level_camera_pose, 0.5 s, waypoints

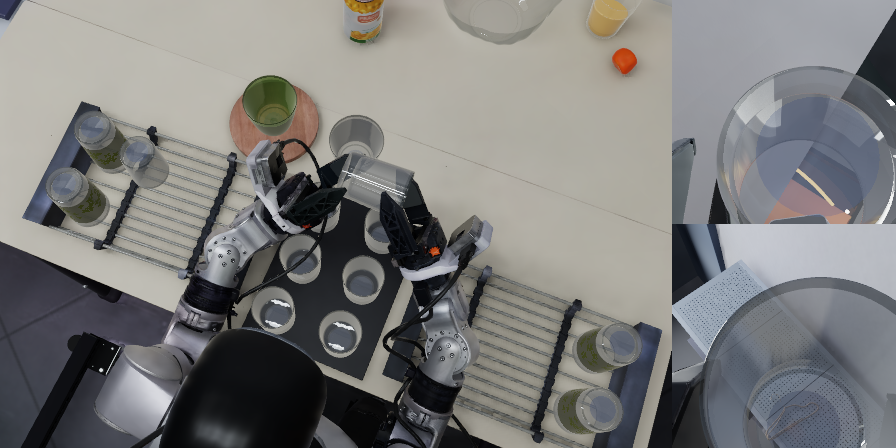R 67 751 276, -39 -60 70, 31 63 71, 60. L 14 754 294, 70 -69 17, -35 -53 -77, 72. Camera 1020, 0 95 30, 100 0 0
R517688319461440570531563571060 L503688323570431517465447423072

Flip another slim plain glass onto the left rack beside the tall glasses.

R517688319461440570531563571019 L506687324570431517466447423032
